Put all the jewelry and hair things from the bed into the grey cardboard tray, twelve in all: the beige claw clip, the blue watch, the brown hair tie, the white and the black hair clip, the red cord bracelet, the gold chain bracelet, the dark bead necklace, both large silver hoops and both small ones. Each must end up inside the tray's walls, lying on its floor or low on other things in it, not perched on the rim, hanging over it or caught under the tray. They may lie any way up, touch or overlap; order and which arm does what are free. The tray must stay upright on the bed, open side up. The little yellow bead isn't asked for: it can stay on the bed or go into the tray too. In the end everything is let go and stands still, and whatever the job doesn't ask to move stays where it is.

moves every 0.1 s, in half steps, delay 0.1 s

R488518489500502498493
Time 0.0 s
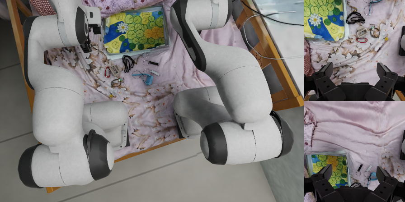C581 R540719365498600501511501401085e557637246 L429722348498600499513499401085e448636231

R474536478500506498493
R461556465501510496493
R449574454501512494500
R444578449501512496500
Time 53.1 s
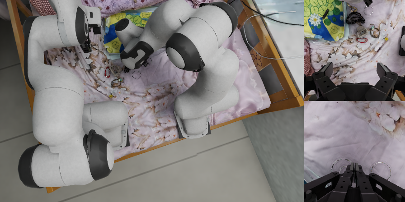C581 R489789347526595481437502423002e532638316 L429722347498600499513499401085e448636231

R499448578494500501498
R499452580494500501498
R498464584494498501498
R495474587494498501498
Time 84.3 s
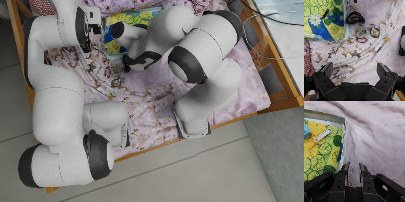C581 R491782359533594510529500404019e533635307 L430722347498600499513499401085e448636231

R485562511500494502500
R486560509500494502500
R485554511
R483548511500496500500
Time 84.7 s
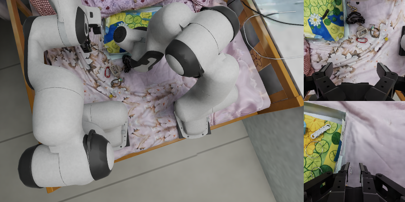C581 R492787359532594511533500406019e531636311 L430722347498600499513499401085e448636231

R483544513
R482540515500496500500
R480540516
R480538518
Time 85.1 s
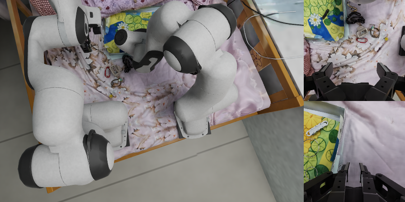C581 R492791358532594511535500406019e530638314 L430722347498600499513499401085e448636231

R479534520
R479530520
R479526520
R479524520
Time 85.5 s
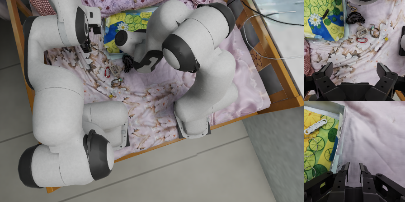C581 R492792358532594511536499407019e530639315 L430722347498600499513499401085e448636231

R481524520
R484524515
R490522508
R493516503
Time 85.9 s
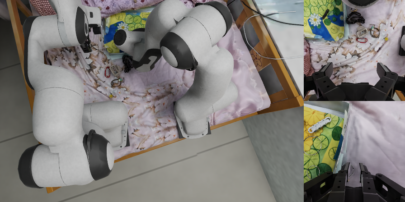C581 R490794360531594512536500407019e528640317 L430722347498600499513499401085e448636231

R498506500
hold
R502492498
R502490498
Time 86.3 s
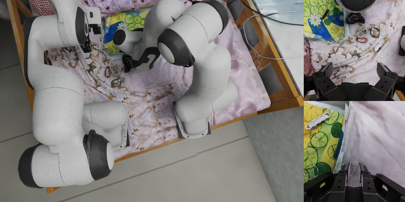C581 R489797361532594511535499406019e527642320 L430722347498600499513499401085e448636231

R502490498
R502490498
R502490498
R504490499
R504490499
R504492499
R505494497
R505496495
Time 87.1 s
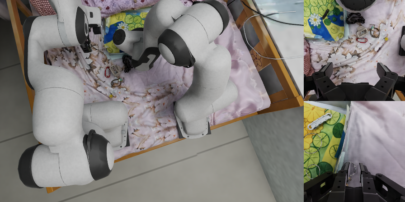C581 R489796361531594512535500406019e527642320 L430722347498600499513499401085e448636231

R506498493
R505500495
R503500497
hold
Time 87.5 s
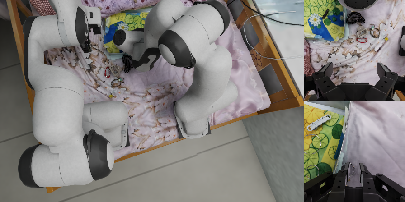C581 R490795361532594512535500406019e527641319 L430722347498600499513499401085e448636231

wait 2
R496508499
R496514499
R494520499
R494522499
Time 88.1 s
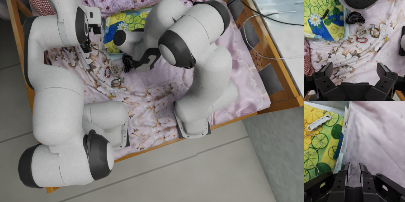C581 R490795360532594512536500407019e527641319 L430722347498600499513499401085e448636231

R496526499
R496530499
R496532501
R496534501
